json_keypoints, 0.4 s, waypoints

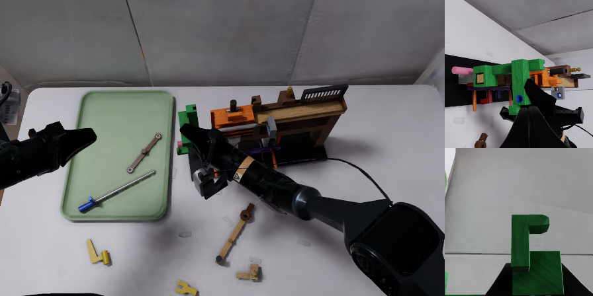R 396 80 213, 59 80 0, -1 1 100, 23. L 341 241 317, 59 -67 -45, 5 -52 85, 0. Camera 67 12 864, 41 -1 -91, -1 -100 0
{"right": {"points": [324.8, -16.8, 212.9, 396.2, 79.5, 191.0, 396.0, 79.9, 234.0]}, "left": {"points": [269.7, 321.2, 370.3, 341.5, 235.7, 325.1, 340.5, 246.2, 308.1]}}

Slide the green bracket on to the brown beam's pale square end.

{"right": {"points": [325.9, -29.7, 212.6, 398.0, 66.2, 193.5, 397.9, 66.3, 231.7]}, "left": {"points": [270.0, 321.4, 369.9, 341.5, 235.8, 324.7, 340.5, 246.2, 307.7]}}
